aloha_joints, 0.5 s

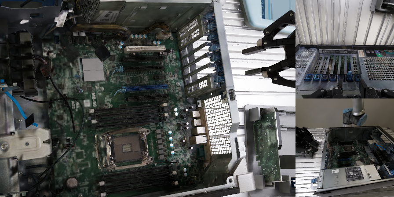R joints 41 -71 90 -80 -70 -149, 480 -217 184, -4 57 -82, -100 -7 0, 33. Camera 320 195 745, 15 -34 -93, -6 -94 34
[0.707, -1.231, 1.568, -1.398, -1.215, -2.606, 0.38]

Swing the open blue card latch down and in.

[0.715, -1.212, 1.635, -1.486, -1.211, -2.597, 0.00]
